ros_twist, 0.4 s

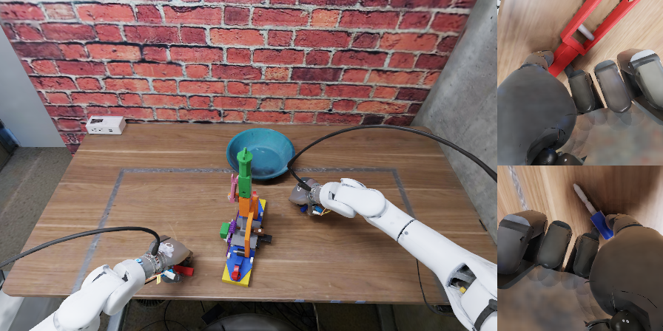R 622 -173 9, 17 -25 -95, -82 -57 1, 13, tips -16 -145 244, -15 -166 244, -3 -137 150, 18 -140 143, 34 -151 127. L 395 206 12, -1 0 -100, 99 -13 -1, 18, tips -43 152 235, -42 177 235, -19 146 142, 0 150 131, 19 159 122. Camera 41 8 890, 66 1 -75, 2 -100 0

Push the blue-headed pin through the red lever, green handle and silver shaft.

right_twist: {linear: {x: -0.072, y: 0.046, z: 0.110}, angular: {x: 0.26, y: -0.14, z: 0.20}}
right_gripper: {position: 0.000}
right_thumb: {thumb_x: 0.000, thumb_y: 0.000, thumb_z: 0.000}
right_index: {index_x: 0.000, index_y: 0.000, index_z: 0.000}
right_middle: {middle_x: 0.000, middle_y: 0.000, middle_z: 0.000}
right_ring: {ring_x: 0.000, ring_y: 0.000, ring_z: 0.000}
right_little: {little_x: 0.000, little_y: 0.000, little_z: 0.000}
left_twist: {linear: {x: 0.044, y: -0.015, z: 0.182}, angular: {x: -0.72, y: 0.11, z: -0.01}}
left_gripper: {position: 0.000}
left_thumb: {thumb_x: 0.000, thumb_y: 0.000, thumb_z: 0.000}
left_index: {index_x: 0.000, index_y: 0.000, index_z: 0.000}
left_middle: {middle_x: 0.000, middle_y: 0.000, middle_z: 0.000}
left_ring: {ring_x: 0.000, ring_y: 0.000, ring_z: 0.000}
left_little: {little_x: 0.000, little_y: 0.000, little_z: 0.000}
